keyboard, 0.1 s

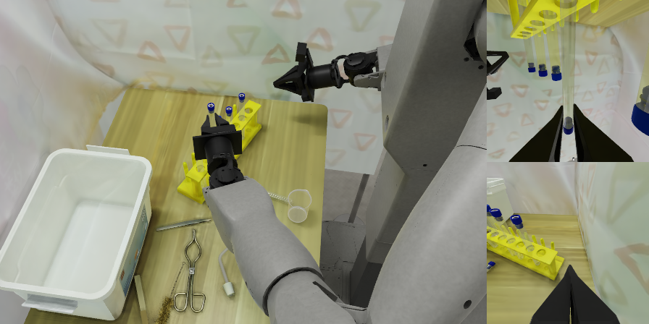R 88 868 940, -92 36 15, 15 -4 99, 0. L -71 794 746, -18 11 98, -98 -1 -18, 14. Camera 1002, 0 79 62, 100 0 0

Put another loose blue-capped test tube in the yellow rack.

L> f10 w1 x14
